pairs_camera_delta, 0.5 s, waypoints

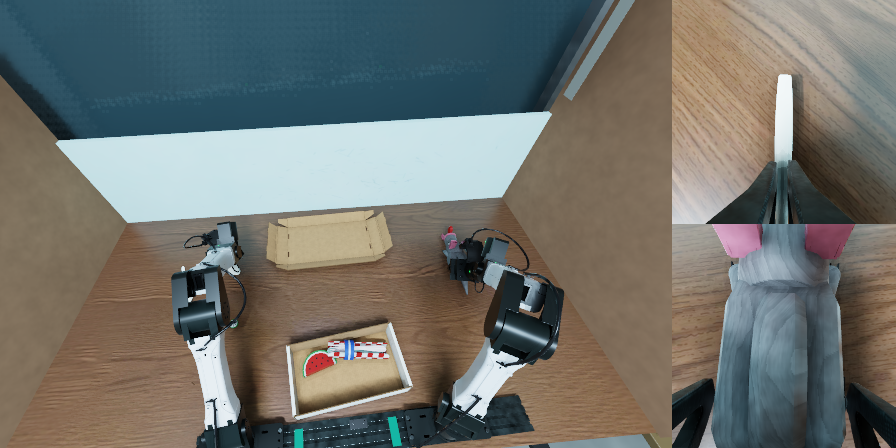R 428 152 950, 2 8 100, 100 4 -2, 75. L -416 123 1016, -51 17 84, 65 -57 51, 7. Camera 872, -2 -65 -76

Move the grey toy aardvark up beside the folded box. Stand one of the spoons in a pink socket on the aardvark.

R: position x=+2 y=-32 z=-18 rotation rx=+3.7 ry=+0.7 rz=-1.4 grip=-41 | L: position x=-3 y=-18 z=-9 rotation rx=+2.2 ry=-0.5 rz=+0.3 grip=-7
